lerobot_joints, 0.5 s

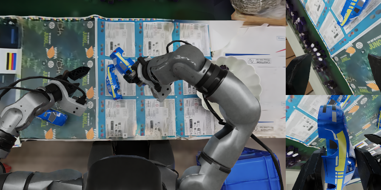R joints -107 -50 77 7 -49 -64 15, 284 1 212, 14 45 -88, -74 64 21, 37. L joints -18 89 -22 -20 15 -18 -27, 281 148 146, 51 -52 -68, -46 51 -73, 73. Camera 143 3 872, 12 -5 -99, 0 -100 5
{"right_j1.pos": -107.0, "right_j2.pos": -49.6, "right_j3.pos": 76.6, "right_j4.pos": 7.0, "right_j5.pos": -49.4, "right_j6.pos": -64.1, "right_j7.pos": 15.1, "right_grip.pos": 47, "left_j1.pos": -18.0, "left_j2.pos": 89.4, "left_j3.pos": -22.1, "left_j4.pos": -20.3, "left_j5.pos": 15.5, "left_j6.pos": -17.9, "left_j7.pos": -26.5, "left_grip.pos": 91}

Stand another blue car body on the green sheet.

{"right_j1.pos": -107.0, "right_j2.pos": -49.6, "right_j3.pos": 76.6, "right_j4.pos": 7.0, "right_j5.pos": -49.4, "right_j6.pos": -64.1, "right_j7.pos": 15.1, "right_grip.pos": 0, "left_j1.pos": -23.8, "left_j2.pos": 78.4, "left_j3.pos": -18.7, "left_j4.pos": -27.7, "left_j5.pos": 27.0, "left_j6.pos": -20.7, "left_j7.pos": -11.0, "left_grip.pos": 92}
